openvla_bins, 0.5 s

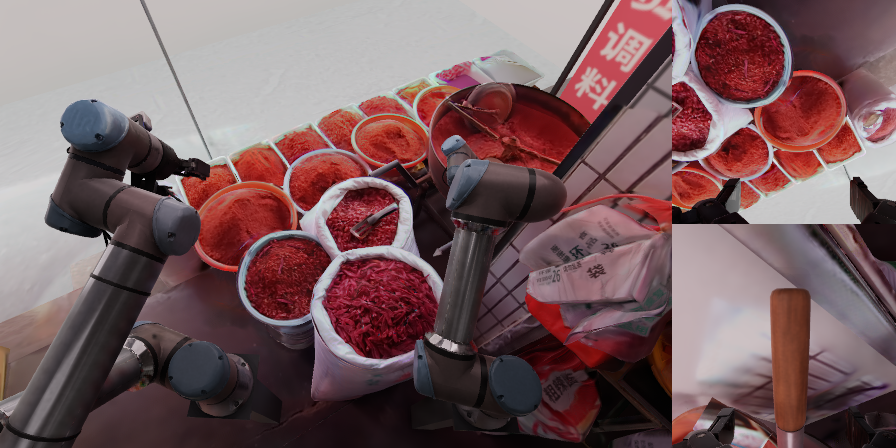R 605 -85 1309, 71 58 41, -70 51 49, 88. L -346 -112 807, 1 9 100, -100 -4 1, 87. Camera 1841, 0 -54 -84

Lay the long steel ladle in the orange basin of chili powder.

130 130 129 128 128 128 255 128 128 128 128 128 128 254
